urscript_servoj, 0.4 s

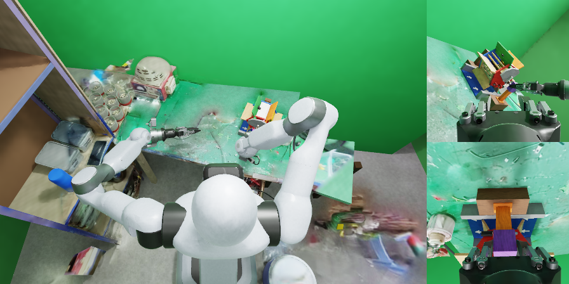R joints 59 74 -125 115 -8 -42 -44, 531 -223 124, 65 -29 -71, 41 91 1, 42. L joints 8 -34 47 -76 -92 18 52, 532 90 171, 22 -97 -14, -67 -25 70, 49. Camera -128 30 1247, 48 -2 -88, -2 -100 1
servoj([1.0293, 1.2917, -2.1798, 2.0105, -0.1422, -0.7364, -0.7737]) # right
rq_move(135) # right
servoj([0.1463, -0.5965, 0.8183, -1.3215, -1.6103, 0.3173, 0.9047]) # left
rq_move(116) # left

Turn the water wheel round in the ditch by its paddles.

servoj([1.0289, 1.2919, -2.1773, 2.0105, -0.1379, -0.7364, -0.7770]) # right
rq_move(102) # right
rq_move(113) # left
